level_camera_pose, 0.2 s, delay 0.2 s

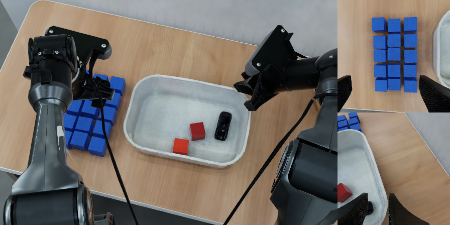R 156 839 471, -60 73 32, 56 10 82, 28. L -183 805 423, -4 98 21, 97 9 -23, 90. Camera 959, 0 90 43, 100 0 0
R539710368440573532556510582028 L454701356496598521597509477090

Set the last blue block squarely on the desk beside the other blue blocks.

done
